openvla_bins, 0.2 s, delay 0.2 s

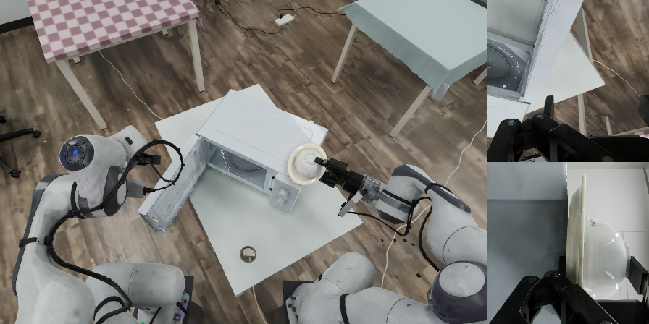R 251 11 1025, -88 -43 23, 2 -50 -86, 65. L -319 -8 906, 3 3 100, -100 -7 3, 88. Camera 1177, 2 -50 -86

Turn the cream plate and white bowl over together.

128 128 129 128 129 128 86 128 128 128 128 128 128 254
